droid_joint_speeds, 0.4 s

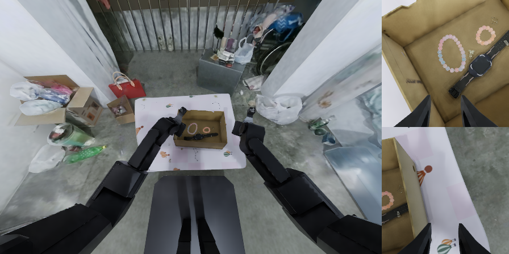R joints -5 21 30 -106 -12 -51 70, 494 -237 182, 51 -16 -85, -31 -95 -1, 29. L joints 9 -12 -25 93 15 -10 -62, 524 79 153, 46 -31 -83, -57 -82 -1, 32. Torso joints 122. Base. Camera 218 25 688, 50 0 -87, 1 -100 0

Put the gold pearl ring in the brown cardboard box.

[0.00, 0.00, 0.00, 0.00, 0.00, 0.00, 0.00, 0.70, -0.21, -0.27, 0.15, 0.23, 0.16, -0.09, 0.08, 0.67, 0.000, 0.000, 0.000, 0.000]
